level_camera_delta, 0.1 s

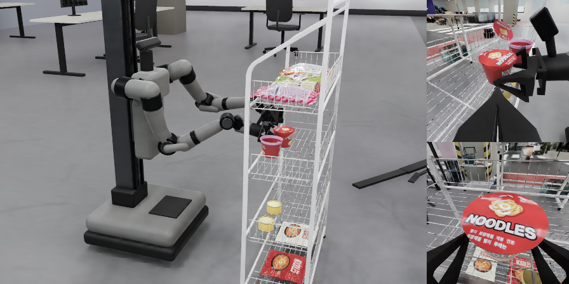R 288 658 1861, 95 27 -13, -14 0 -99, 89. L 288 626 1961, 13 18 -98, -99 1 -13, 0. Base. Camera 427, 0 34 94, 100 0 0

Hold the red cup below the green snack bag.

R507497502501500499501 L500500500500500500500 B500500500
